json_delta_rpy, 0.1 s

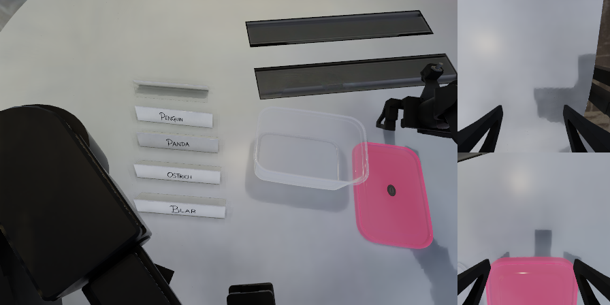R 542 -418 70, 24 -4 -97, -16 -99 0, 94. L 169 -52 89, 2 -18 -98, -100 -7 0, 69. Camera 271 2 562, 39 -2 -92, -1 -100 2

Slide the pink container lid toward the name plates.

{"right": {"position": {"x": -1.1, "y": -0.5, "z": -2.6}, "rotation": {"roll": 0.0, "pitch": 0.2, "yaw": -0.1}, "grip": 0.95}, "left": {"position": {"x": -1.4, "y": 0.0, "z": -0.6}, "rotation": {"roll": 0.2, "pitch": 0.1, "yaw": -0.1}, "grip": 0.70}}
